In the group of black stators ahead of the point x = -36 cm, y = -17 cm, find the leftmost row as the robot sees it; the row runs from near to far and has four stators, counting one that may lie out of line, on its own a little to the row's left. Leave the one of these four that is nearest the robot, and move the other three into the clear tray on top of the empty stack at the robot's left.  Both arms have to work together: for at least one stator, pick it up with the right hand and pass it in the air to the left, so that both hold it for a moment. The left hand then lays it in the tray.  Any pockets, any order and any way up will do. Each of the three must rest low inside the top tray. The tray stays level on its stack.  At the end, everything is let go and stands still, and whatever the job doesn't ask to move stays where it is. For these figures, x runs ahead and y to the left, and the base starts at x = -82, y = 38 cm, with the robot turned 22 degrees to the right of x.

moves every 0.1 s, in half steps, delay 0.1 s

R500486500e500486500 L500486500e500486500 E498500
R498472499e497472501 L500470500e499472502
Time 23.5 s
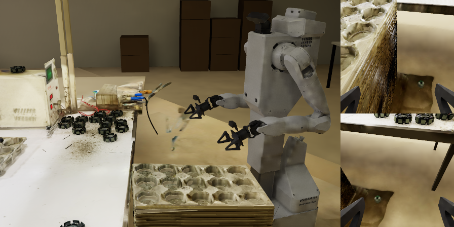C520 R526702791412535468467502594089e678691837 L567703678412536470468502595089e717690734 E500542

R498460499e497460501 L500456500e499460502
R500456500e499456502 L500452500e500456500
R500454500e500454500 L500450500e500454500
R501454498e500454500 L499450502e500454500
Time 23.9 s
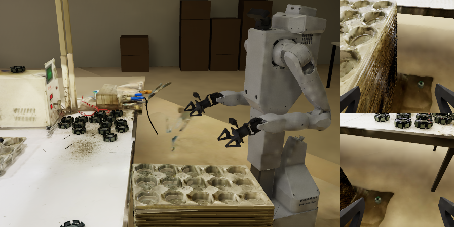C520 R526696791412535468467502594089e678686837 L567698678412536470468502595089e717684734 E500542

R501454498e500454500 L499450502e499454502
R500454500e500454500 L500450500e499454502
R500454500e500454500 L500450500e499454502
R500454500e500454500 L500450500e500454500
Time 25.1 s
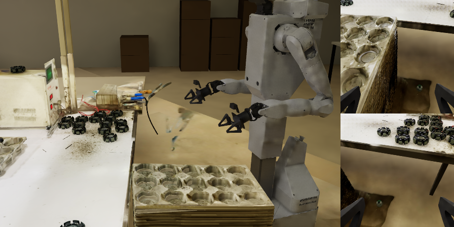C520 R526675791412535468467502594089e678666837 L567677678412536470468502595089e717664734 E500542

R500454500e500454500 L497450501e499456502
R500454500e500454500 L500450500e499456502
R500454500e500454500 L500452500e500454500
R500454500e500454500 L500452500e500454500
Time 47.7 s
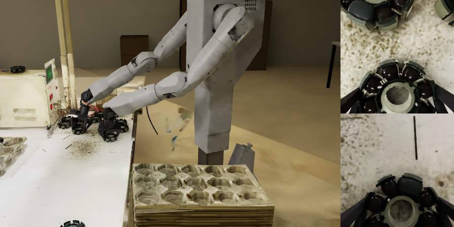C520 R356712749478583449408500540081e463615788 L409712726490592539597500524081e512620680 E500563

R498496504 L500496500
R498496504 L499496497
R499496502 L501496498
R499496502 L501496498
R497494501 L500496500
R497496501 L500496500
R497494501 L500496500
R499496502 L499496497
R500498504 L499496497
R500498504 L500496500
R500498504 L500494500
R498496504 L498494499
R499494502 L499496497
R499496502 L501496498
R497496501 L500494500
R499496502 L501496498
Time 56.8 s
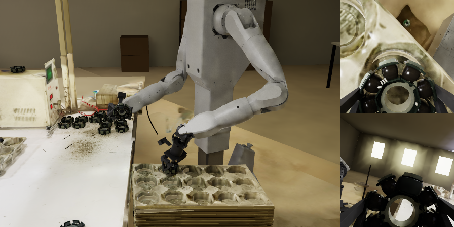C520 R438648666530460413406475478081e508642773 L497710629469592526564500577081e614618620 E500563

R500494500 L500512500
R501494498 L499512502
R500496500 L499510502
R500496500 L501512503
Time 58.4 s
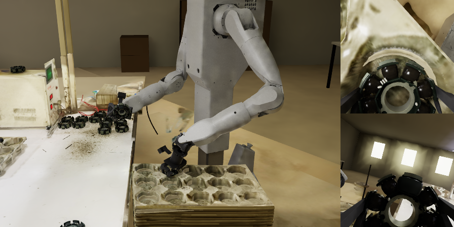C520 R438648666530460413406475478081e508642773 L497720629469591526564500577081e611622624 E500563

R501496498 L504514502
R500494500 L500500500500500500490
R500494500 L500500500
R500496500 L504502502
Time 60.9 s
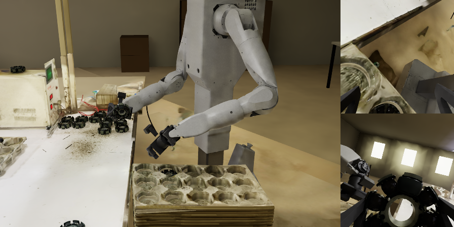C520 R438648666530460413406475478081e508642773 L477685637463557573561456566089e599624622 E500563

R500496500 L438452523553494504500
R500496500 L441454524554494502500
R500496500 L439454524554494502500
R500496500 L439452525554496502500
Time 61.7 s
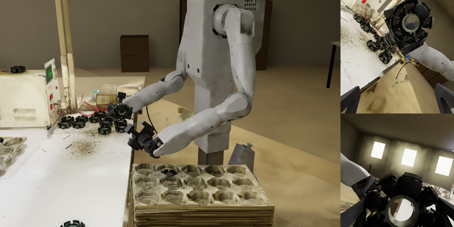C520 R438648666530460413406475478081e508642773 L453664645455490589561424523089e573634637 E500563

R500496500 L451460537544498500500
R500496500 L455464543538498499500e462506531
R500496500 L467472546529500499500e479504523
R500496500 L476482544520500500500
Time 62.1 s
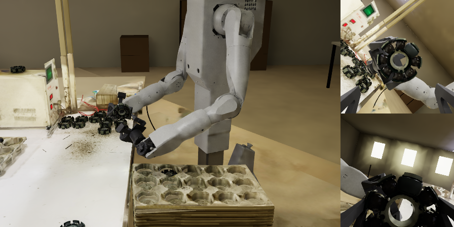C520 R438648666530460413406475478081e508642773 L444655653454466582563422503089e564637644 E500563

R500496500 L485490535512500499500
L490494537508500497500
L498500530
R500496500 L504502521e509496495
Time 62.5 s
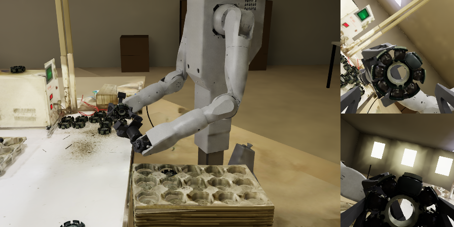C520 R438648666530460413406475478081e508642773 L441653659454462580563422500089e563638647 E500563

L504504511e506492487
L505506502
L502504495
L502502495
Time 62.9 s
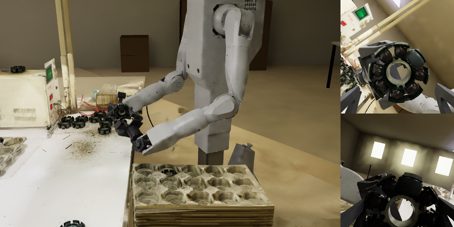C520 R438648666530460413406475478081e508642773 L441653661454461580562422498089e564638647 E500563

L503502497
L505502498
L505504498
L505506498
L504504500
L504504500
L504506500
L504504500
L504504500
L505504498
L505506498
L503506497
L504504500
L504504500
L504504500
L504506500
L505506498
L504504500
L504504500
L504506500
R501496498 L504506500
L505504504
L504502511
L504502511
L503502512
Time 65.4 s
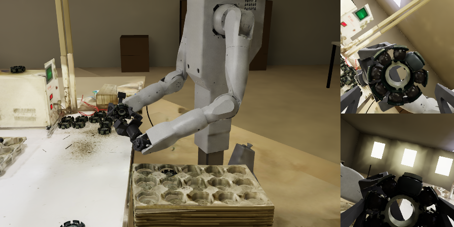C520 R438648666530460413406475478081e508642773 L440652661454462580563422499089e564638647 E500563

L501502513
L501500513e503494493
L498498514e500492491
L496498514
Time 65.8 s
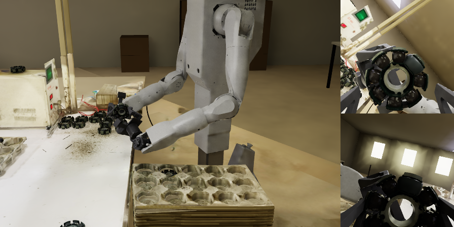C520 R438648666530460413406475478081e508642773 L440652663453461579562422499089e564638647 E500563

L498498505
L496494505
L494494508
L495498507
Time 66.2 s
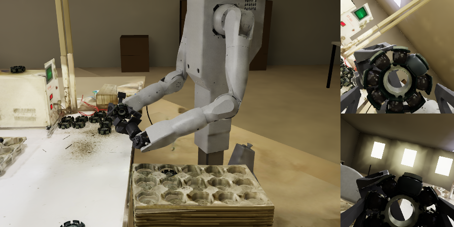C520 R438648666530460413406475478081e508642773 L439651665453462580562422499089e564638647 E500563

L494496508
L493494512
L495496511
L495496511e496492494
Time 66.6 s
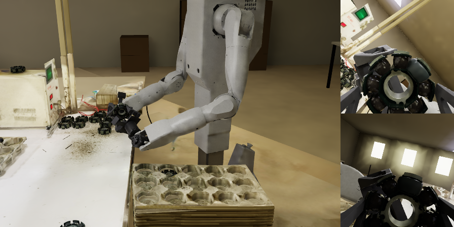C520 R438648666530460413406475478081e508642773 L437650666453462580562422500089e563638647 E500563

L493494510e494492493
L497496507501502498477
L502502501499502497477
L503504499499502497485
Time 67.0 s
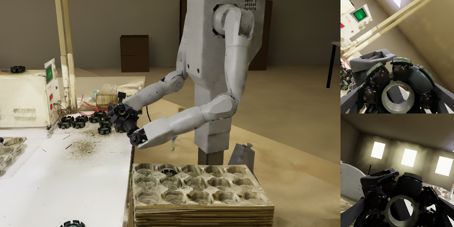C520 R438648666530460413406475478081e508642773 L436649667453461579562422499082e562637647 E500563

L503502499501500498485
L503504499501500498485
L504506502
L504504502
L504504500
L504504500
L504506502
L504506500
L504504502
L504504502
L502504501
hold
hold
L504504500
L504504500
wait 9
R499496502
R499496502
R497496501
R497496501500500500514
R497494501500500500510
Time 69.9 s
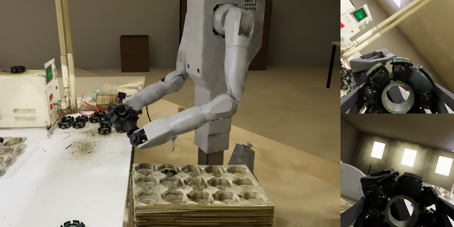C520 R438648666530460413405475478081e508642773 L436649667453461580562422499082e562637647 E500563

R497494501499500502508 L500496500
L499484502
R497498503 L498482499
R495498507 L498482495
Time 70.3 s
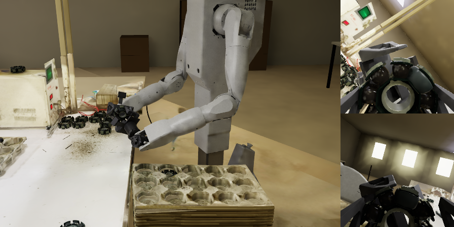C520 R439647666531460414406474478089e508642773 L436652667452464580560420500082e563637646 E500563

R492500518 L503488484500502504490
R492500529503502497500 L506494472
R484506547510504498500 L515504456491500500490
R476514564514506497500 L522512444486500498490
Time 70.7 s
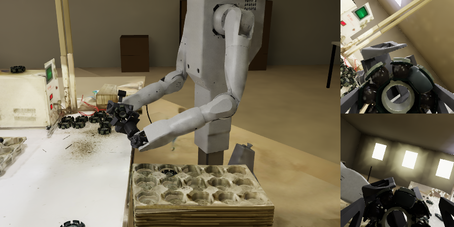C520 R437644670530459414406474479089e508642777 L438652663454464581561421500082e563636643 E500563

R476532579524508495500 L533518434477502498490
R475542587531512494500 L541522431470502500490
R473554597538514493500 L551526428459502499490
R468564604545516491500 L558528427452504499490e554454421
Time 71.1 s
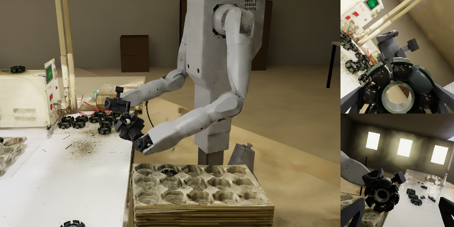C520 R431648683522471407404480483089e509643789 L445658653454479587560421512082e568632635 E500563

R462568606550518491500 L566536429447504496490e561450420
R462568608552518492500 L570538426444504497490
R462568608552518492500 L573536429444504497490
R462570608552520490500 L571538433447504496490
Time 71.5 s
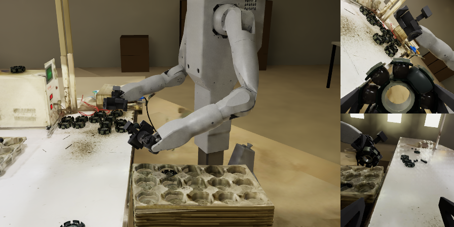C520 R420661705507506400401492493089e511641810 L460668638458519589559431542082e581623619 E500563

R462570608552520490500 L572538435447504496490
R463568608552518490500 L572540435446504498490
R461566609552520492500 L573538434444506497490
R456564610552520492500 L574538432445506496490
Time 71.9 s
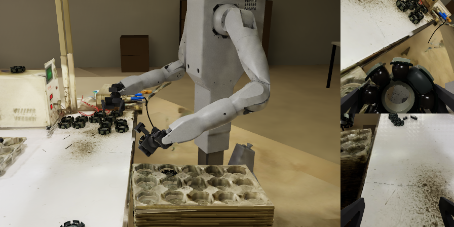C520 R411674725494540409400499507089e510636824 L474678625462552576559450563082e594613610 E500563

R461564605550518491500 L573536434447506496490
R460564601550518491500 L573536434446504498490e561450475
R465566585545516491500 L571540437447504496490e558454482
R469566571541514492500 L570544441450504495490
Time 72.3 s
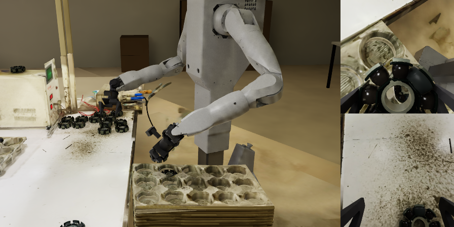C520 R404686745487568428402501519089e506632832 L488686611465578552561477576082e605604604 E500563

R470560553533510495500 L562548449456504496490
R478554536526508496500 L554550456462504497490
R487546520519506497500 L533546464472502499490
R493540510514502497500 L523542473480502500490
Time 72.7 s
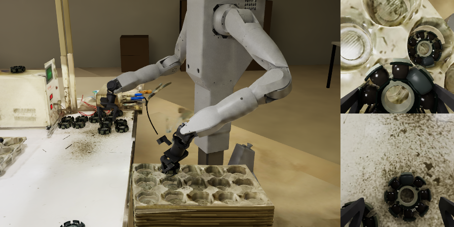C520 R400696752485579441403500525089e503630832 L499696604470590532563493577082e611599602 E500563

R498530504510500498500 L510536482488502501490
R497520501507500499500 L503532488492500503490
R498512505 L493522495
R497506507 L491512500
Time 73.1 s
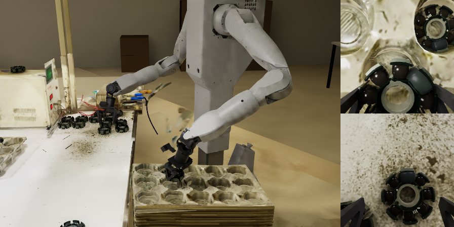C520 R399701751486582445403500525089e501630830 L502704600471592526564499577082e612600603 E500563

R499504508 L492502499
R500506509 L491496496
R500506509 L490494493
R500506509 L490494493
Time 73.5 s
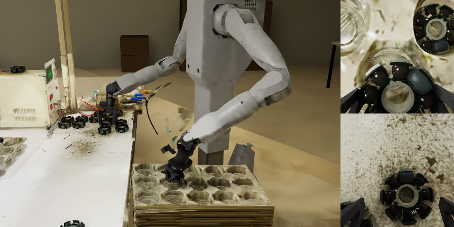C520 R399701751486582445403500525089e501630830 L502706601471592526564498577082e611602604 E500563

R500506509 L491494492
R500506509 L492494494
R500506509 L492494494
R499504506 L492494494
L491494496
L491494496
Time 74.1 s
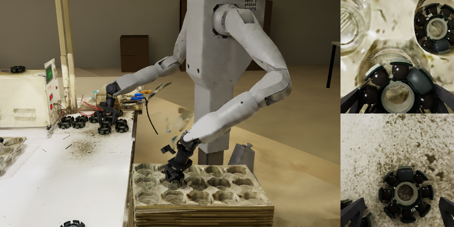C520 R399701752486583446403500525089e501630830 L502706601471592526564498577082e611602604 E500563

L493494497
L493494497
L493494497
L493494497
R500496500 L495494498
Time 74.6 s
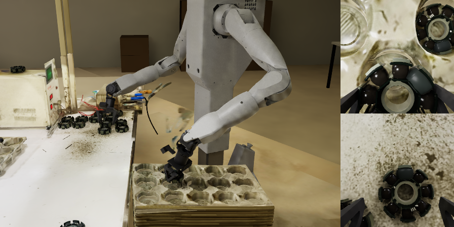C520 R399702752486583446403500525089e501630830 L502705600470592525564499577082e611602604 E500563

R500496500 L499496497
R500496500
R500496500
R500496500 L501496498
R500496500 L501496498
R500496500
hold
R501496498
R501496498
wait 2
R498502504 L499502502
R496508505 L499508502
R496508505 L500510500
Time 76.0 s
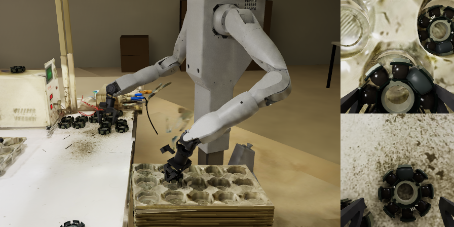C520 R399702753486583446403500526089e501630830 L501706600470592525564500577082e611602604 E500563

R497508503 L499512502
R496506500 L499512502
R496508500 L498510499
R496508498 L497510501
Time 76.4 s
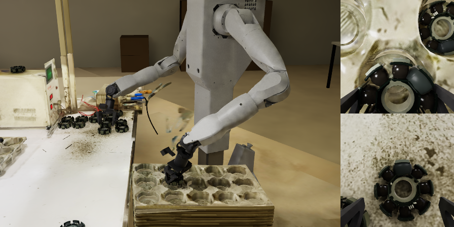C520 R398705754486583447403500526089e500631829 L502709601470592525564500577082e610604606 E500563

R495508498 L498510499
R495508496 L498508499
R497508492 L498510499
R498506490 L498512499
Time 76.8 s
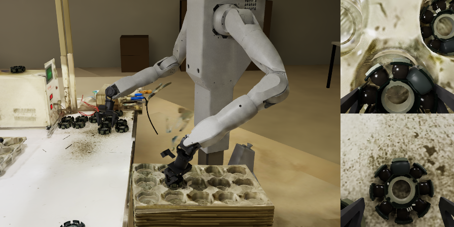C520 R397707754486583447403500526089e499631827 L502711600470592525564500577082e610605606 E500563

R498506490 L497510501
R498506490 L497510501
R496506489 L497510501
R499504488 L498510499
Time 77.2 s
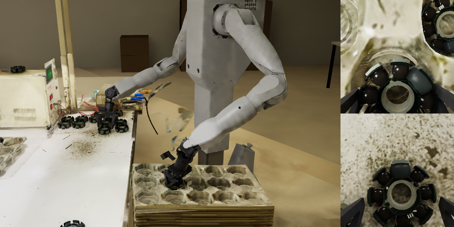C520 R397709753486584447403500526089e499632825 L502714601470592525564500577082e609607607 E500563

R497504488 L497510501
R497506488 L498512499
R496506489 L498510499
R499504488 L498510499
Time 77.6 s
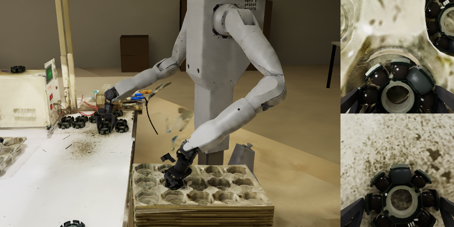C520 R396711751486583447403500526089e498632823 L502717601470592525564500577082e608608608 E500563

R498504490 L497510501
R497502492 L496510500
R498500495 L497510501
R500498496 L498512499
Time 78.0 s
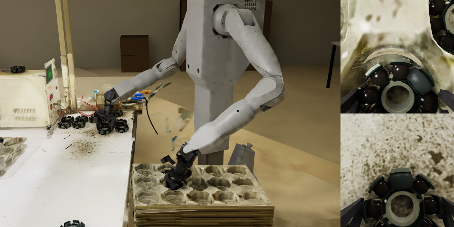C520 R396712750486583447403500526089e498632822 L502719601470592525564500577082e607610609 E500563

L498510499
R499496497 L498510499
R499496497 L497510501
R498496499 L499508502
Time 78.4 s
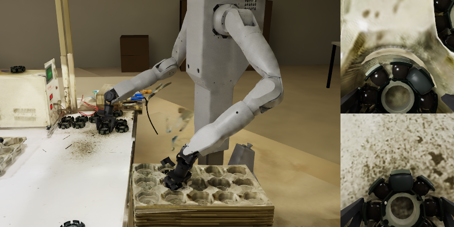C520 R396712749486583447403500526089e498633822 L501721600469592525564500577082e606611610 E500563

R500496500 L501510503
R500496500 L504514502
L504512500
L505510502
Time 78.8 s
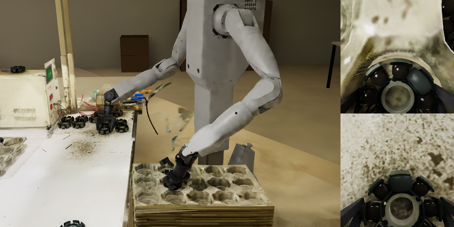C520 R396712749486583447403500526089e497633821 L499721600468591525564501577082e605612611 E500563

L509510504
R500500500 L500500500500500500490
L500500500
hold
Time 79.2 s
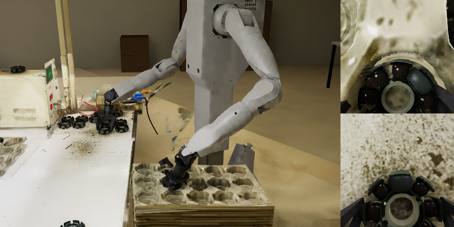C520 R396713749486583446403500526089e497633821 L499721599467591525564502577082e604612611 E500563

R499496497 L505504502
R499496497 L505502502
R498496499 L504502502
R500496500500500500476 L504500502501500498514
R500496500500500500476 L503500503501500498509
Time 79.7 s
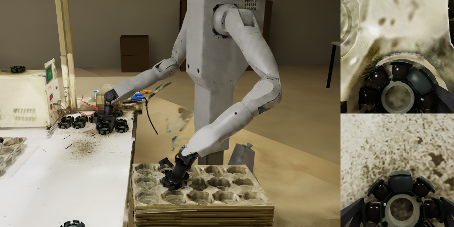C520 R396713749486583446403500526083e497633821 L498721599467591525564502577082e604612611 E500563

R500496500500500500484 L504500502501500498508
R500496500500500500484
R500496500500500500484 L504494500
R500496500 L504492500
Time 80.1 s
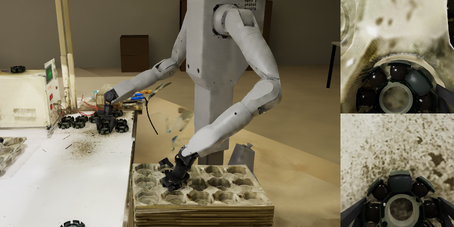C520 R396713749486583446403500526083e497633821 L499722600467591525564501577089e604612611 E500563

R500492500 L505478498
R500488500 L504466500
R501476503 L504450500
R501464498 L504438495503500499500
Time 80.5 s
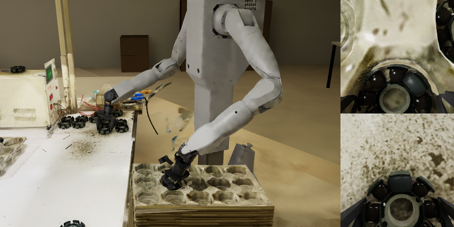C520 R397713749486584448403500526083e498632822 L498717601467591526564501577089e606610609 E500563

R501444494 L497430503509498500500
R495430496495500502490 L492428508515498500500
R500418485488496503490 L480430522524498500500
R509416475485494504490 L470434528530498500500
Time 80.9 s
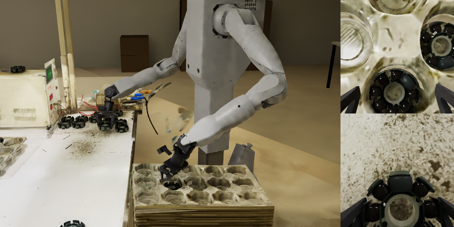C520 R397702747486582445403500525083e499632825 L496704604466587536563492577089e607606606 E500563

R522422455479492504490 L455438537540496502500
R531424439470488504490 L442438542547496503500
R541430422462484507490 L434444550550496505500
R546434409457482508490 L431444553552496505500
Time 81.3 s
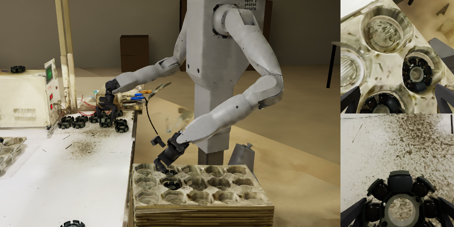C520 R401688738487570430402500517083e502632826 L486692612464571561561469573089e601609608 E500563

R555438395452480505490 L432444555553494504500
R556438393449480506490 L433444554553494504500
R549434393448482508490 L434446556553496504500e439548543
R548434395448482508490 L431444553553496504500e437546549
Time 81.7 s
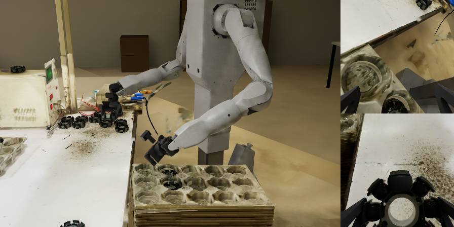C520 R412677717497543410400498503083e507637819 L475682624461543581560445558089e590618614 E500563

R548434396448480508490 L431444557555494504500
R546432396448480508490 L433444558555494504500
R544426395448482508490 L436446557553496504500
R542424394448482508490 L436446557553496504500
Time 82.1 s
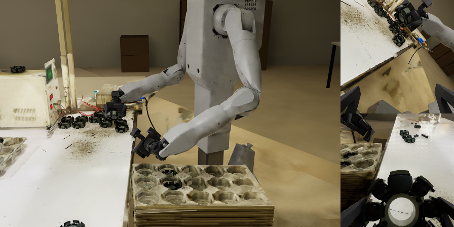C520 R422669700508515401401493491083e510641808 L463672633457512589560430539089e580625622 E500563

R544428395448482508490 L435442554553496504500
R541428396448482508490 L436442555551496503500
R537432405454484506490 L446452559542498503500
R531434413458486506490 L453456562538498503500e466516542
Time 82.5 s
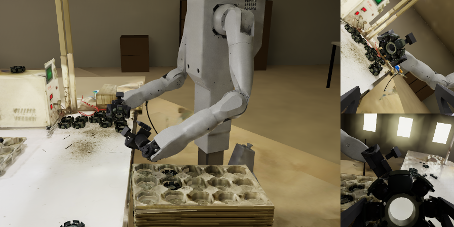C520 R434657678524480405404482480083e509643789 L449661645454477586561421511089e569632634 E500563

R521444433465490504490 L464464558528498501500e478512534
R513452445472494503490 L471470551519500502500
R507462464479496502490 L482478540511500500500
R503470477485498500490 L489486535506500501500
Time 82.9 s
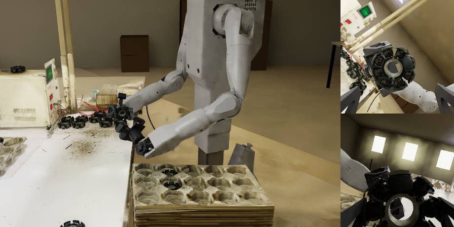C520 R439650668531463412406475477083e508642777 L443655655453464581562421500089e565635640 E500563

R496478489491500500490 L497492527
R493484495 L499494517
R494484499 L501496507
R494482499 L502494501
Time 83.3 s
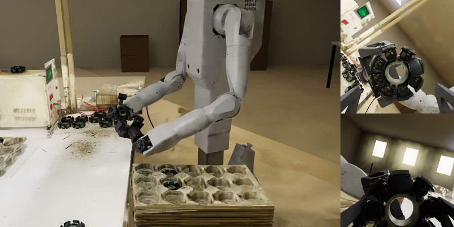C520 R439650666532462413406474477083e507642774 L442654659454463580562422499089e565636642 E500563

R494482499 L503494499
R494482499 L503496499
R494482499 L503496499
R496484500 L501496498
R498488499 L501498498
